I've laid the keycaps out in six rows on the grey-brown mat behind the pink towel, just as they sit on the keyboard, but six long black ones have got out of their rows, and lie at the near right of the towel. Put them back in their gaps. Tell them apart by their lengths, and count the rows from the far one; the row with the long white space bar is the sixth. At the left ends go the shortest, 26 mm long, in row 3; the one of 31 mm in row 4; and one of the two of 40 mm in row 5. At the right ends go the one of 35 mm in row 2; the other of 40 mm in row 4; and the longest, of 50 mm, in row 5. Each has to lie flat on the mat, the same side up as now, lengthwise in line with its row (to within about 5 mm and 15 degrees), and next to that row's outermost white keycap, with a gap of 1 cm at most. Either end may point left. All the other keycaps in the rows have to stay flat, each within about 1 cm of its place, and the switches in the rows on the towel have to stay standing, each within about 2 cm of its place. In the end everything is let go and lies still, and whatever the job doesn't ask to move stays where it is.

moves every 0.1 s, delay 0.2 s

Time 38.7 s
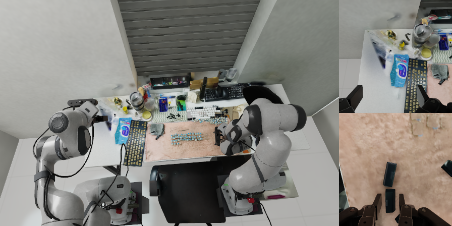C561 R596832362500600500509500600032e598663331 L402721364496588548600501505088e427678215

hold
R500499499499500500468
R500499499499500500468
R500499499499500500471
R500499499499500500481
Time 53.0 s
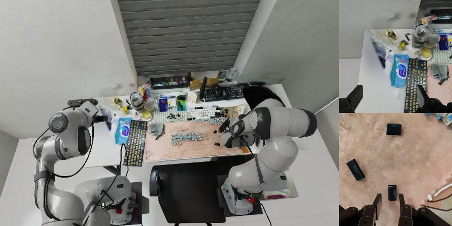C561 R604827366500600499569500572031e603659325 L402721364496588548600501505088e427678215

hold
hold
hold
hold
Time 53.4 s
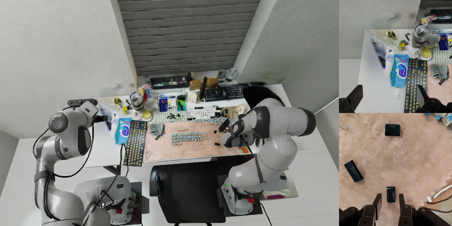C561 R605828367500600499570500572031e603660326 L402721364496588548600501505088e427678215

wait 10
R500502499
R500506499
R500509498
R500513498
R500514498
R500515498
R501513499
R501511500
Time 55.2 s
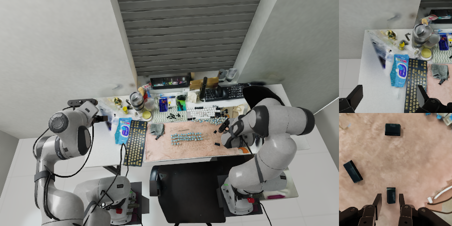C561 R604829367500600500569500572031e603661328 L402721364496588548600501505088e427678215

R501509501
R501508502
R501507502
R501507503
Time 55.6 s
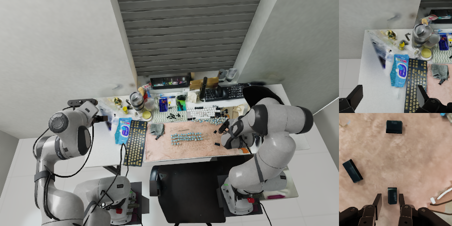C561 R604830366500600500570500572031e603662329 L402721364496588548600501505088e427678215

R500506503
R500505503
R500504502
hold
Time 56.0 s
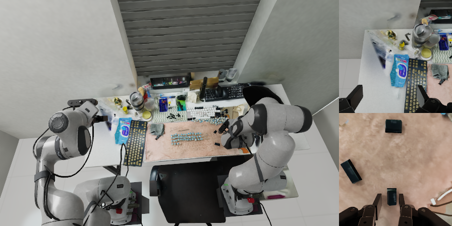C561 R605832366500600499570500572031e603662330 L402721364496588548600501505088e427678215

hold
hold
R500498500
R500498499
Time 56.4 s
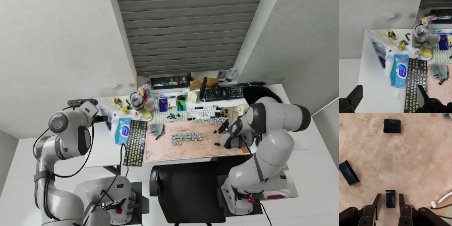C561 R605833367500600499569500572031e603663332 L402721364496588548600501505088e427678215

R500498499
R500498499
R500498499
R500498499
R500498499
R500498499
R500498499
R500498499
R500498499
R500498499
R500499499
R500499498
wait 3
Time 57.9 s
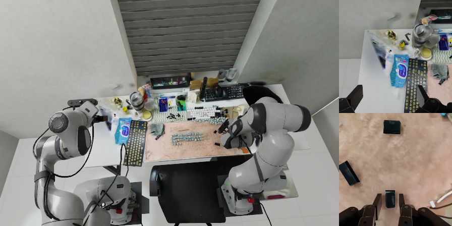C561 R605832367500600500569500572031e603663331 L402721364496588548600501505088e427678215

hold
hold
R500500500500499500468
R500500500500499500468
R500500500500500500472
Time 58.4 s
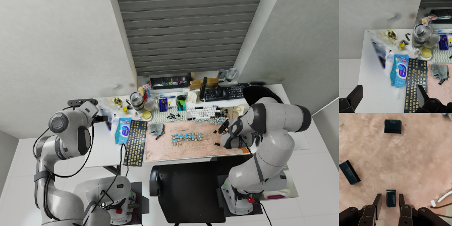C561 R605832367500600499569500572030e603663331 L402721364496588548600501505088e427678215

R500500500500500500481
R500500500500500500489
R500500500500500500489
R500491500500500500489
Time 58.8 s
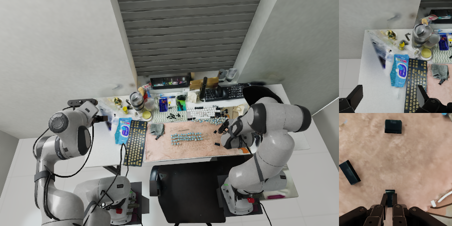C561 R605832367500600500569500572011e603663331 L402721364496588548600501505088e427678215

R500481500
R494473505500511500490
R487466510500522501490
R475470518500532501490
R467477524500538501490
R460487529499541501490
